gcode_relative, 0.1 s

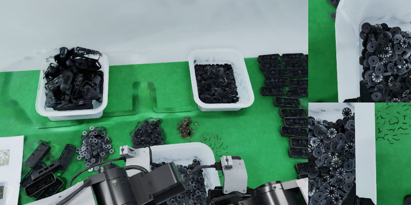R 63 -71 92, 45 20 -87, 2 -98 -22, 2. L 93 85 92, 34 -19 -92, 2 -98 21, 2. Camera -74 84 751, 53 -4 -85, -8 -100 0

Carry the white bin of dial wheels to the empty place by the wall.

T1 G91 G1 X-0.2 Y0.2 Z2.0 A0.0 B0.0 C0.0 S0.0
T2 G91 G1 X0.0 Y0.0 Z2.5 A0.0 B0.0 C0.0 S0.0
